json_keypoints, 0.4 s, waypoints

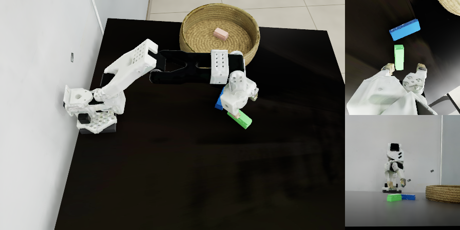R 308 -35 50, 25 -3 -97, 75 64 17, 42. Camera 134 -310 553, 3 47 -88, 100 -7 0
{"arm": {"points": [278.1, -30.7, 166.1, 284.9, -54.6, 44.7, 331.6, -14.9, 55.4]}}

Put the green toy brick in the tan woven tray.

{"arm": {"points": [283.0, -31.7, 140.9, 285.4, -55.3, 19.3, 332.2, -15.4, 28.3]}}
